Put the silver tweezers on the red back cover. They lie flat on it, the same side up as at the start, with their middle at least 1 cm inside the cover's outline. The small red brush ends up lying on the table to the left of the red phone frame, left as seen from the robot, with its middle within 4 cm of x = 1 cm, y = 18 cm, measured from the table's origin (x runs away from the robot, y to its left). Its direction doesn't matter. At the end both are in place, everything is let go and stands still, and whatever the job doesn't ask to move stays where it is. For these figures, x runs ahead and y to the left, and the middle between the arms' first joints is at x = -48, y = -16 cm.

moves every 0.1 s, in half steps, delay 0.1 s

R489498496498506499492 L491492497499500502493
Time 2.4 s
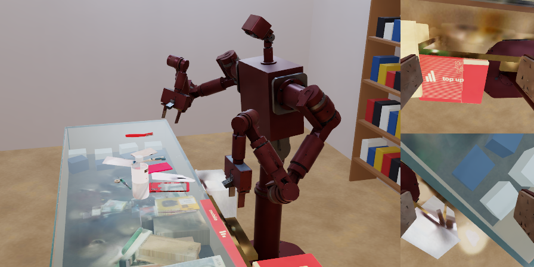C520 R458691809473596490417482552074e479678858 L529702614498600501468498595074e571685599

R480498491497514497492 L479480495499502502492
R463492485495522496490 L453464488498506506489e477450464
R452490481495528496492 L435452481497508508491e469432455
R441486475493536495490 L415448470497508509489
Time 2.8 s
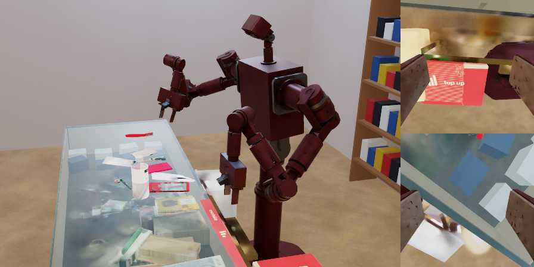C520 R452689808473596491423485562061e477676855 L523698612496600501470498596062e568679596

R432484471491540497492 L399448466496508511491
R424484469491544497492 L392456464495508513490
R417482464489548496493 L389464465495510513492e461440490
R422482468488546498500 L389466465497508514500e462442495
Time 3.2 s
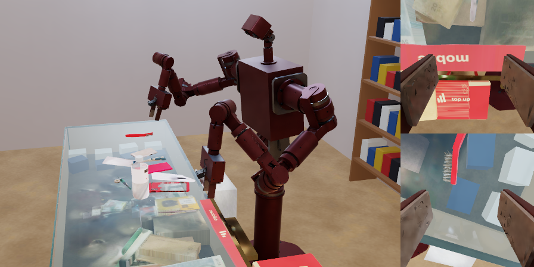C520 R437685801473596492446492584048e471673846 L501689604488599498477499597048e559666592

R428484470491542501500 L390468463497508514500
R437488473494536500500 L401472467496508511500
R449490476492530499500 L415474476496508511500
R464494481494524500500 L440480485497506508500
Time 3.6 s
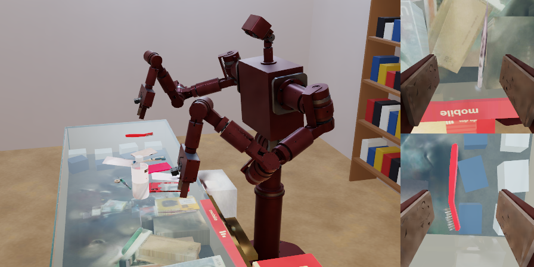C520 R421682796470595493474498596046e468670833 L479684595479598497483500599047e551655592

R476496485496518501500 L462486493
R488500492498508499500 L483492500
R499504496 L496496505
R503504499 L500498506
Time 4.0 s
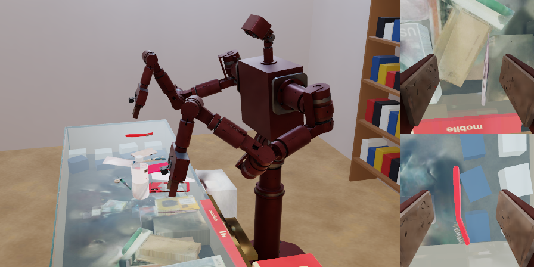C520 R416680794469595493483501599046e469670824 L472682593477597496484500599047e548651594

R503504499 L500498506
R503504499 L498496506
L498498506
L501500504
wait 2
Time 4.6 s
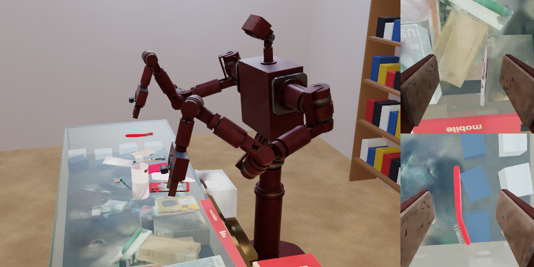C520 R416680793469595493483501599046e469670824 L472682593477597496485500599047e548651594

hold
R507512498502500494495 L506508506501502498495
R512522496502498488495 L512518513501502496495
R522544493505496479488 L527538525501502490487
R531560490506494472489 L539552533503504486488
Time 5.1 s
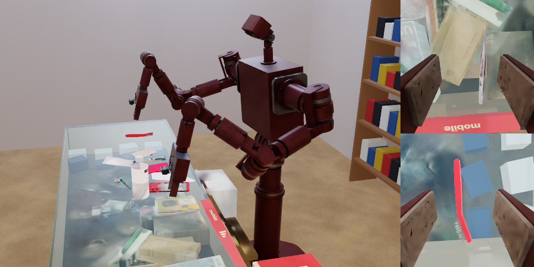C520 R418684793475597495483501599038e469671823 L474684595479598497486500599039e548653594

R527564490504496476492e516520478 L536558530502506488490
R519562494505496480494e518524479 L527562525501504490492
R512556496504498489500 L515558516500502494500
R505552498 L506554506
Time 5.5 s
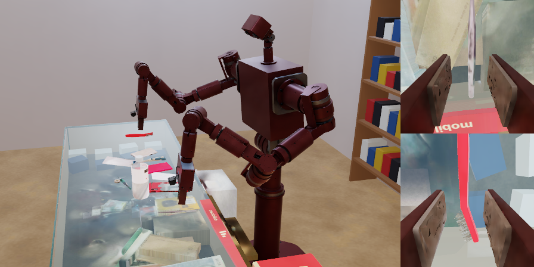C520 R423697791491600498479500598027e472674820 L481696601487599499489500599027e551660595

R503538499 L502538501
R500524500 L500526500
R500512500 L498512499
hold
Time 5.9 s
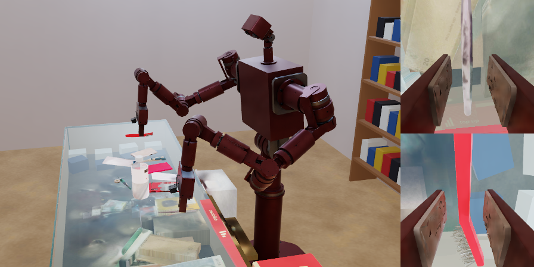C520 R424704791492600498479500598027e474678820 L481703602488599499489500599026e553664596

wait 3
L500502500
R500502500 L501504498
R500502500 L501504498
R500504500 L501504498
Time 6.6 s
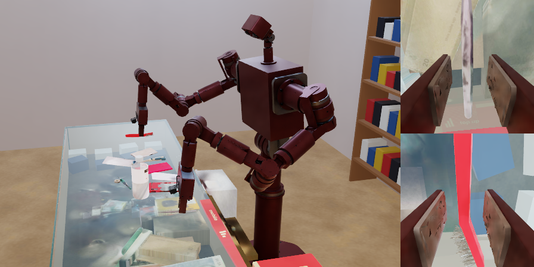C520 R424704791492600498480500598026e475678820 L481704602487599499490500599026e553664596

R500504500498500499490 L500506500
R500504500498500499490 L500506500
Re505504487 L500506500
Re506504483
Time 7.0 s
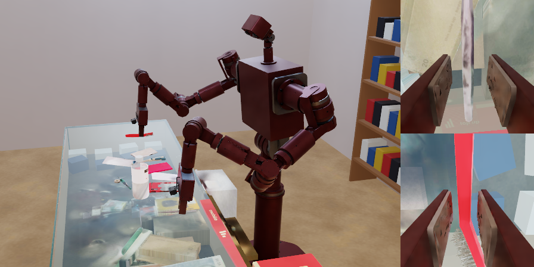C520 R423705791492600498479501598017e475679820 L481705602487599499490500599026e553665596

R501502498500500500483 L500502500500500500474
R500502500500500500483 L500500500500500500474
R500502500500500500492 L500500500500500500494
R500500500502500501492 L500500500500500500494
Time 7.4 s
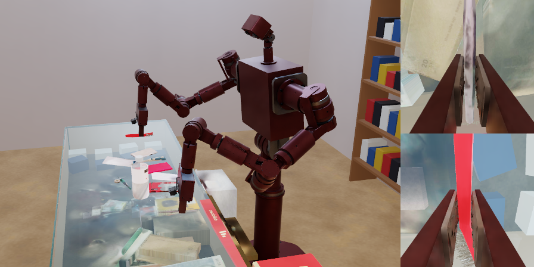C520 R423705791493600497479501598008e476679819 L481705602487599499490500599007e553665596

R500500500500500500492 L500500500500500500494
hold
hold
hold
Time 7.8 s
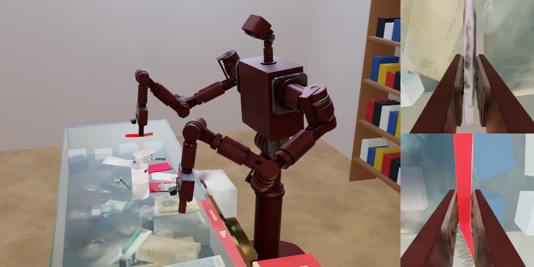C520 R423705791492600498480501598008e475679818 L481705602487599499490500599007e553665596

hold
R500484500502500501492 L503486503
R499470502504500501492 L506474506
R502446494506494506492 L510456525
R506424489509488510492 L514442545500496500494
R515438469509468510492 L508454579500494500494
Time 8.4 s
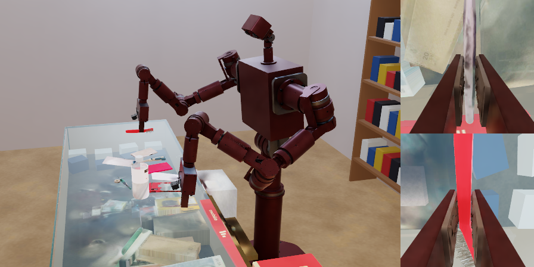C520 R424697790490599501477497597008e473676817 L483699605488599498488500599007e551663597

R523460453509450510492 L502474607500492500494
R530480445507442511492 L495484621500490500494
R534496440505438510492e518516474 L487488625500490500494
R533500442503438510492e520518473 L472492622500490500494
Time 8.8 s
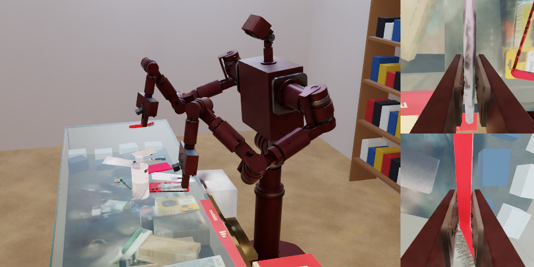C520 R429689780481598502443487581008e472673813 L483693628488599498480500598007e543663608

R534500440501438509492 L460496619500490500494
R532498439500438511492 L451498614500490500494
R534498440500438511492 L444500616500490500494
R533498442499440510492 L445500614500490500494
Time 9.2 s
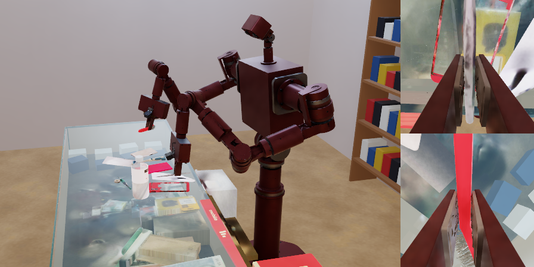C520 R436689767474596492413480545008e475676809 L474693653489599497472500596007e533659626

R532498441497438509493 L445500614500488500494
R534500440495438509493 L445498612499488502494
R534498440495440509493e518514485 L446498617499490502494e475426599
R532498446495444509492e519514483 L454510594500492500494e483412572
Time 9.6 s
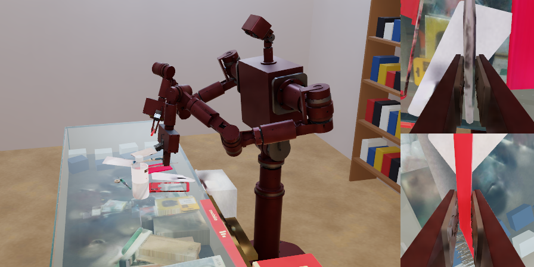C520 R443688754474594478404473500008e477678808 L461693677489599495463500593007e526648646

R528498451494450506493 L461520573500494500494
R521500465495464502493 L473522546
R514500479497480501493 L479522524e500436530
R506500489497490501493 L490510509
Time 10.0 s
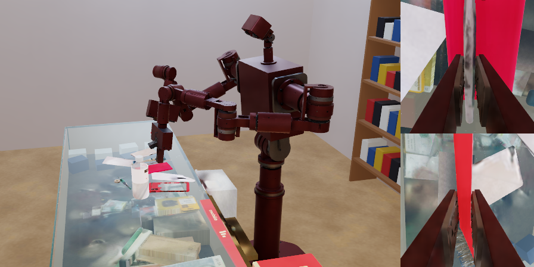C520 R448688745479592467410469471008e479680806 L455698692489599495460500592007e523630658

Re508504490
Re508504490 Le499512496
Le498518493
Le499520491
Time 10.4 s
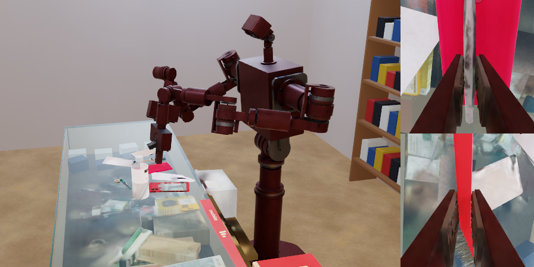C520 R449688744480592465411468468008e480681805 L454698692489599495460500591007e523625661

Le499520491
L500514500
L500528500
L500524500
L500518500
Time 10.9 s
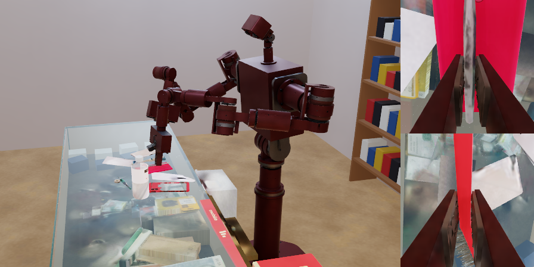C520 R449688744480592465411468468008e480681805 L453701692489599495460500591007e523626661

L500510500500500500516
L500504500500500500516
L500500500500500500505
hold
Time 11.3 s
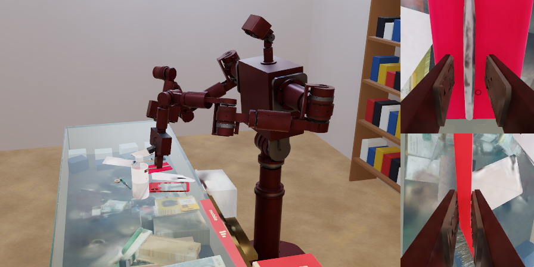C520 R449688744480592465411468468008e481681805 L453703692489599495460500591023e523627661

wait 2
R503500491 L500486500
R507500481 L500472500
R511502470 L503446499502494501500
R513502462 L506428500504488499500
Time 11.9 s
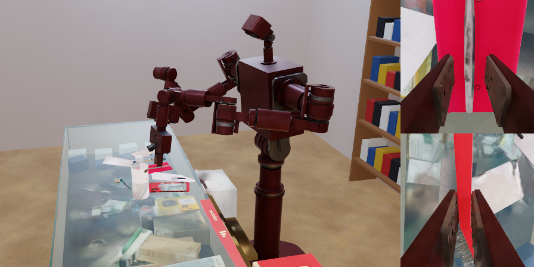C520 R450689741480592465411469468008e482681802 L454699692489599495459500591023e523625660

R516502455e522500455 L515442501509470499500
R517502451e529500449 L521458501514454496500
R520502450 L525468501518444498507
R518502449 L529472502521436501507
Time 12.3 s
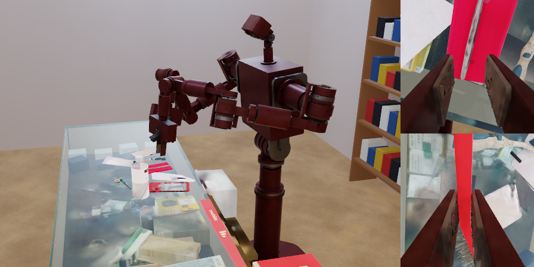C520 R453689732480592465411468468008e485680794 L458688693491600501435494576025e523617653

R518502449 L530474500520436503505
R517502451 L532474501520436505500
R517502451 L529474502518434509505
R517502451 L528474499517434512505
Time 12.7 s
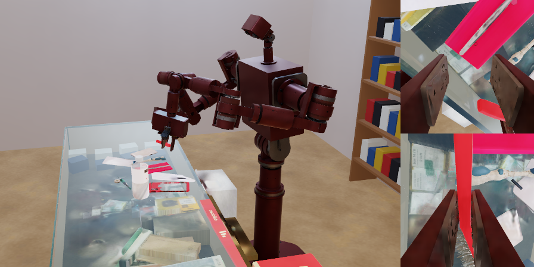C520 R457690721481592465411469468008e489679788 L465683694486598510407483532033e525611637

R516502455e523492466 L528474499516436514505
R517502459e522492468 L528476499514438514500e520460462
R515502465 L517490500508450513500e578276596
R509500476 L512506502505462510500
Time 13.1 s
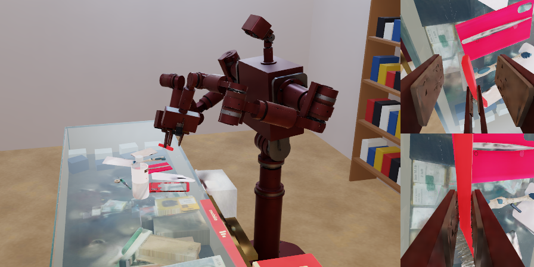C520 R461690712481592465411469468008e492677781 L471679696472595512405474485039e530601630

R505500487 L482514490506464513500e577346672
R501500496 L467530490503480510500e525464602
L481538500
L488534504
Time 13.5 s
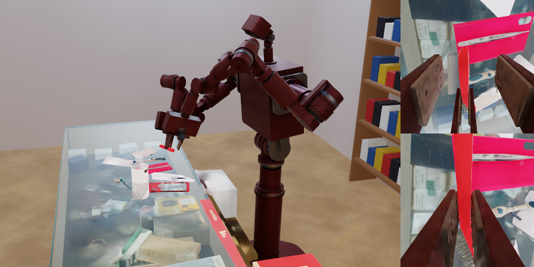C520 R461691710481592465411469468008e493677780 L469684695465593508410469468039e541573655

L494518500
L500504500e505496517
Le505494515
hold
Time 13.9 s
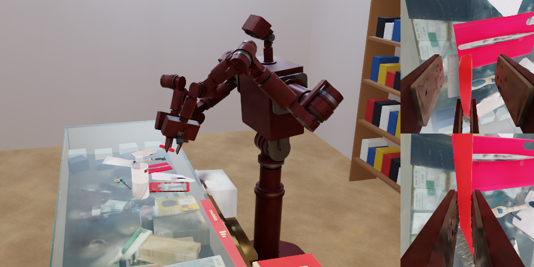C520 R461691710481592465411469468008e493677780 L468688696465593508410470468039e539576658

hold
hold
hold
hold
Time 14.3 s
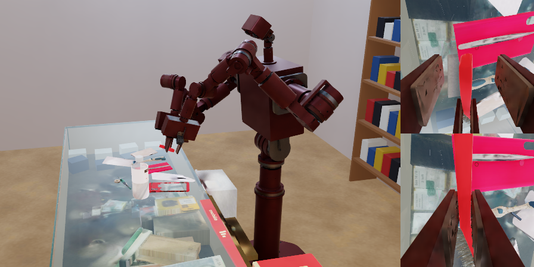C520 R461691710481592465411469468008e493677780 L468688696465593508410469468039e539575659

L504502501500500500487
L506502502499500502487
L504502501500500500469e509494518
L500500500500500500472e504496512
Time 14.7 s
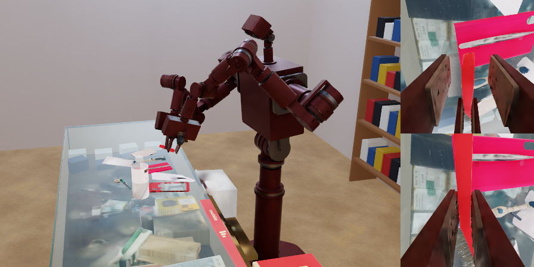C520 R462691710481592465411469468008e493677780 L469688696465593508410469468019e540575659

L500500500500498500492
L500500500500500500493
L500500500500500500493
hold
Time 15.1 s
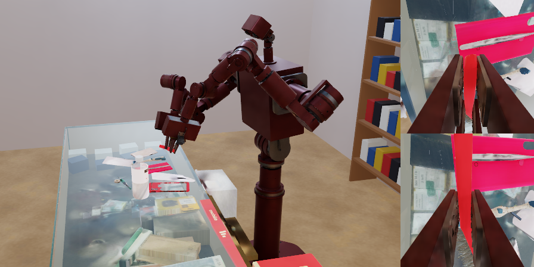C520 R461691710481592465410469468008e493677780 L469688696465593508410469468008e540575661

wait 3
R500500500500500500529
R500500500500500500529
R500500500500500500511
hold
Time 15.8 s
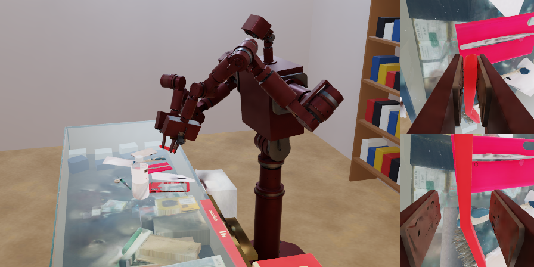C520 R461691710481592465410469468036e493676780 L469688696465593508411469468008e540575661

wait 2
R502488507
R503478516
R496472535 L503500486
R493470550 L506500470503500499493e507488487
